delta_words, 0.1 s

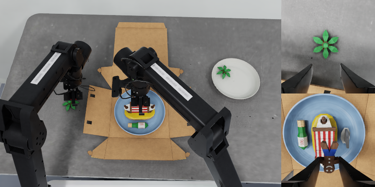R 4 728 342, 0 100 3, 0 -3 100, 28. L -248 766 383, -23 97 -3, -17 -1 99, 41. Camera 848, 0 89 45, 100 0 0

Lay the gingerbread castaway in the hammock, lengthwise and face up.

R down 2 near 3 tipnear 1 tipright 1 close 28 L left 4 near 2 tipnear 1 tipleft 1 open 1
